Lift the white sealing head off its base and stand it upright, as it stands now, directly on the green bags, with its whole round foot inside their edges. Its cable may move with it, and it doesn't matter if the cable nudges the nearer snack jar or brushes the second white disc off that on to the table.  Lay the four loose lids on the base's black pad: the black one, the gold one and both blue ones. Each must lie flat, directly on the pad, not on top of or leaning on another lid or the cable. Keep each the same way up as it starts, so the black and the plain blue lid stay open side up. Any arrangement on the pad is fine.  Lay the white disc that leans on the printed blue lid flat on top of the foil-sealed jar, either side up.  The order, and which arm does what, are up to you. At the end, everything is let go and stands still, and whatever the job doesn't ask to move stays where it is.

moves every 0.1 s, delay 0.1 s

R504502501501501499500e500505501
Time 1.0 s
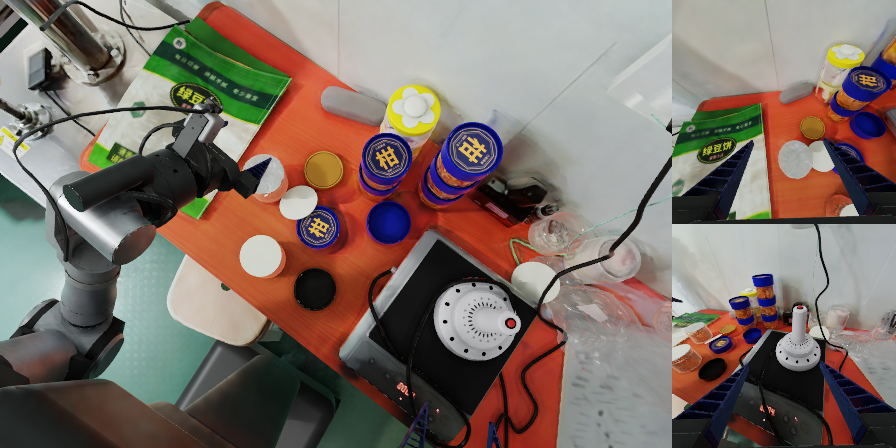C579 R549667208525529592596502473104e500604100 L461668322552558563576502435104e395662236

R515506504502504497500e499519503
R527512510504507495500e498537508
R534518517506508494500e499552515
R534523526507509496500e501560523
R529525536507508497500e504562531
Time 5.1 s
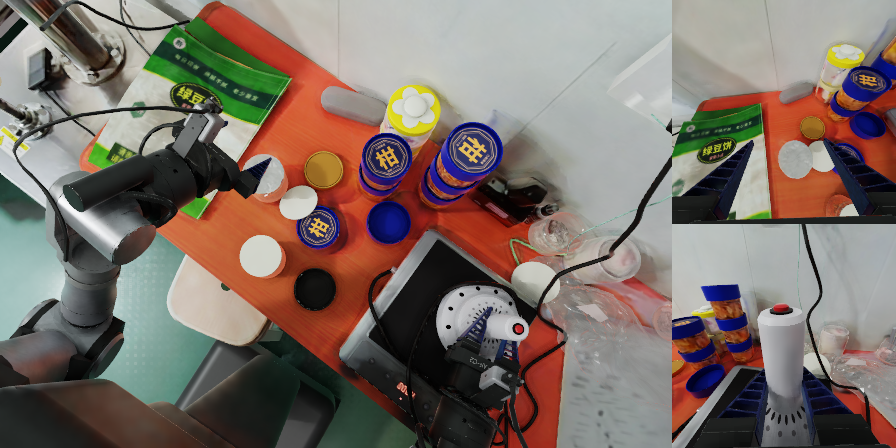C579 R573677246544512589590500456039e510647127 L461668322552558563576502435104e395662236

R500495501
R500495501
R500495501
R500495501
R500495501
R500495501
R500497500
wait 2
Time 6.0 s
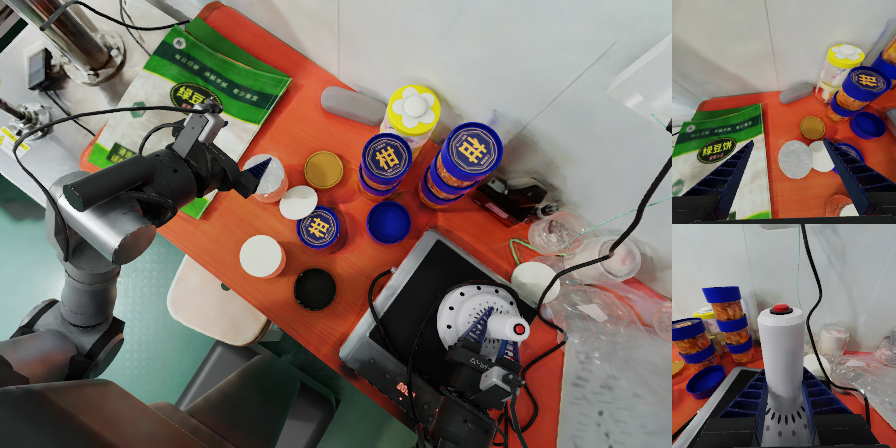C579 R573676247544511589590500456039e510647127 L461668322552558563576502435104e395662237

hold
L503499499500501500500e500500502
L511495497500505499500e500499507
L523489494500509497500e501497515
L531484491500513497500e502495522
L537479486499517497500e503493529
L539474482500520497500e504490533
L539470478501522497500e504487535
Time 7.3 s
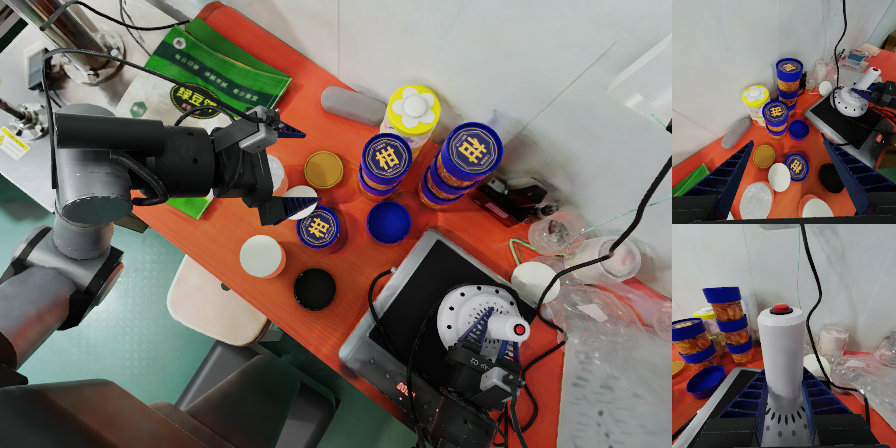C579 R573676246543511589590500456039e510647127 L492643299584552514519496402104e398650265

L507467468502520501500e505474529
L503471471502518501500e504475525
L499475475502516501500e503477521
L497479480502513501500e502481516
L497484486502510500500e502485511
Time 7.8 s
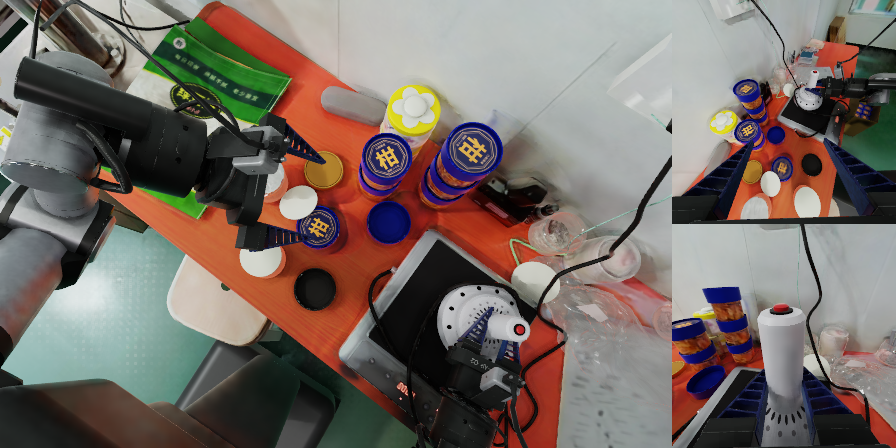C579 R573676247543511589590500456039e510647127 L494627283583554486484499401104e400638279

L498491492501506500500e501492506
L499498498e500496503
hold
hold
hold
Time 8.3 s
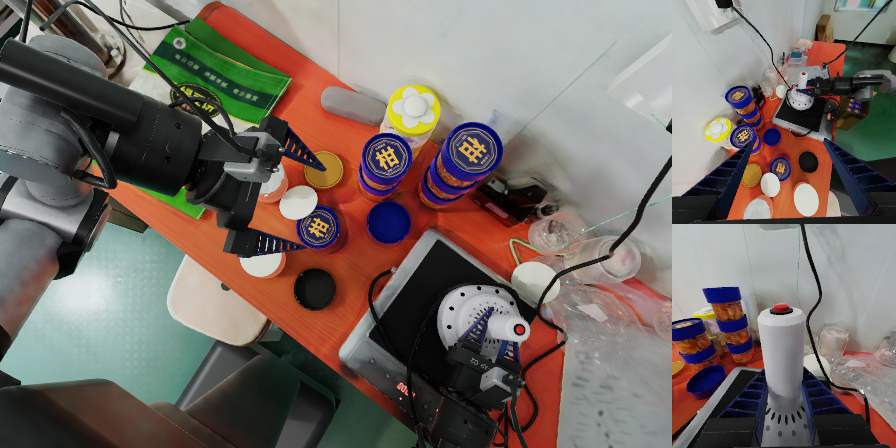C579 R573676247543511589590500456039e511647128 L494624280582554481477500403104e400634281

hold
R495495508501499501490e502502503
R483483529504494501490e513503510
R463467555507486502490e528505520
R442453571508479502490e539503528
R422446574507474502490e545501535
R407445566505471501490e547496541
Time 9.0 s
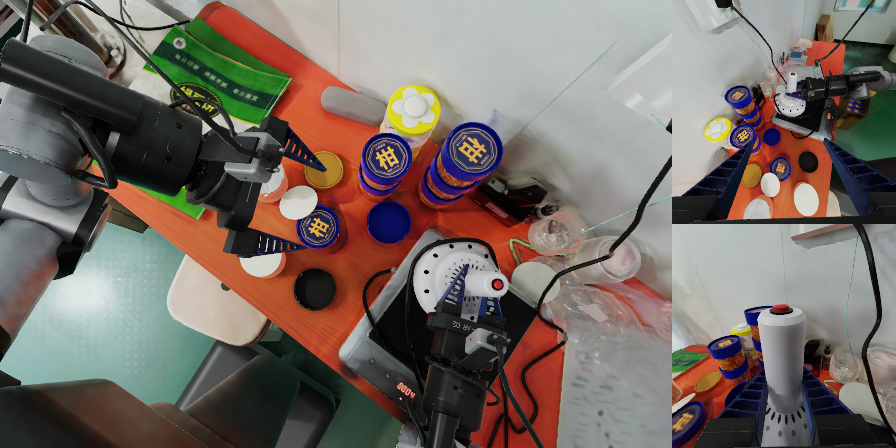C579 R555662269523504597597507477039e523647135 L494624280582554481477500403104e400634281

R399450550502469499490e547489542
R399460531499470496490e544483541
R409472514497472494490e539479537
R424484502496476494490e531478531
R446492496496483494490e522482523
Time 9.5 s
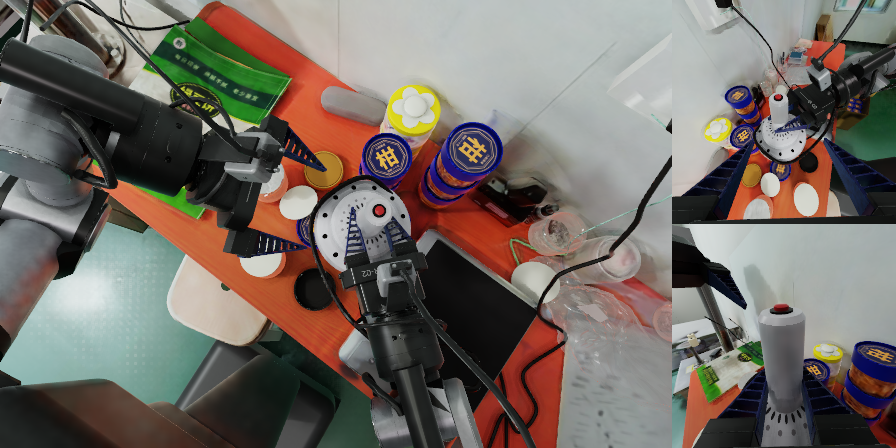C579 R507642287471506596596504528039e544641154 L494624280582554481477500403104e400634281

R468497495497490496490e513488514
R488499498499496498490e505495506
R498501500
hold
hold
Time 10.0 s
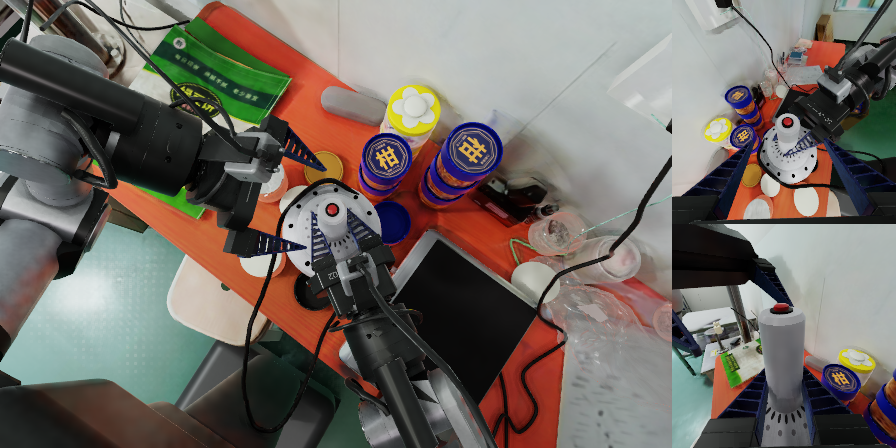C579 R496641285460510591591501540039e550636160 L494624280582554481477500403104e400634281

hold
hold
hold
hold
hold
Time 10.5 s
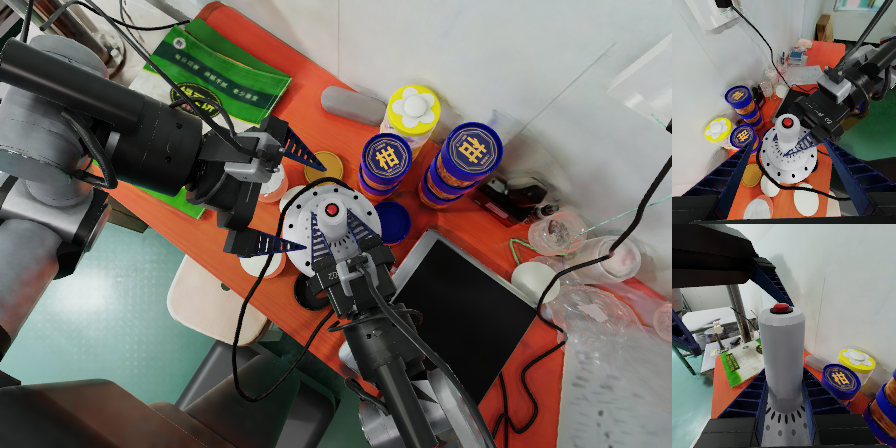C579 R496641285460511591591501540039e550636160 L494624280582554481477500403104e400634281

hold
hold
hold
hold
L507506499500500500469
L512511498500500500469
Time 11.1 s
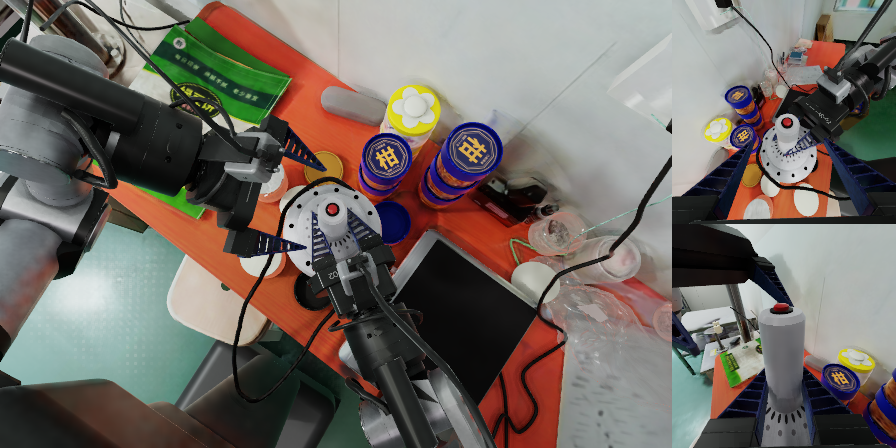C579 R496641285460511591591500540039e550636160 L494625280582554481477500403097e400634281

L512512496500500500482e497500500
L507507498e492496502
L505506499
L506505498
L506505498
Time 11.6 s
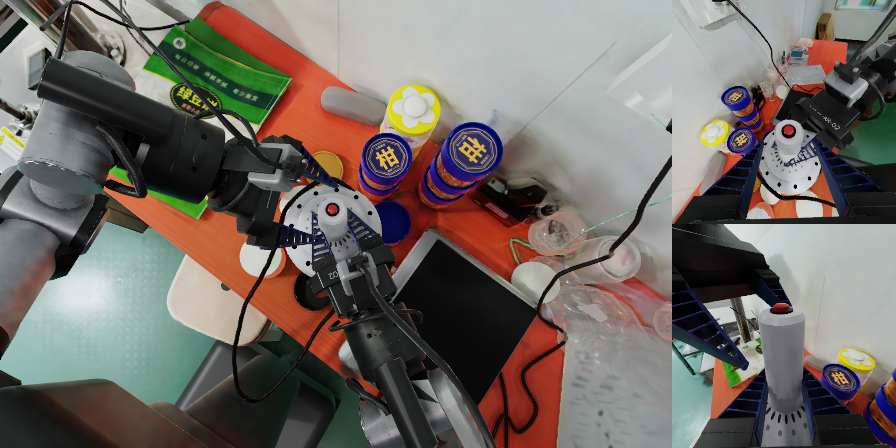C579 R496641285460511591591500540039e550636160 L499629279582554481477501403074e400635281

L506504498
L506504499
L503502499
L503501499
L505502499
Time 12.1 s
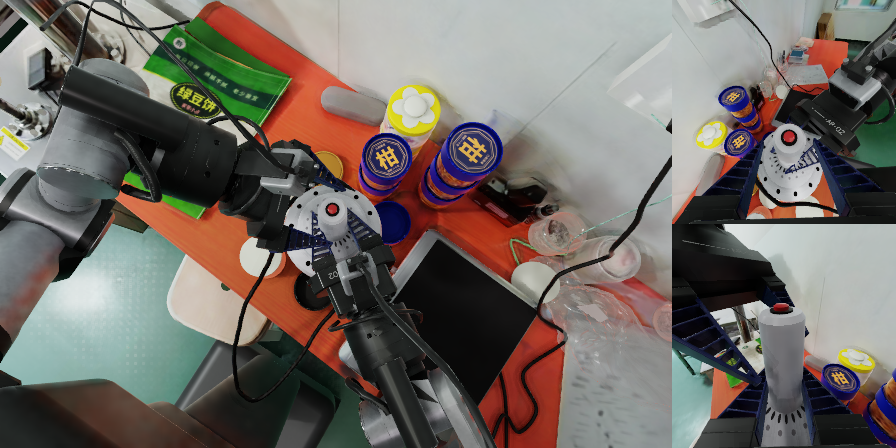C579 R496641285460511591591500540039e550636160 L501631279582554481477501403074e401635280

L504502498
L502501499500500500460
L501500500500500500460
L501499500500500500460
L501499500500500500461
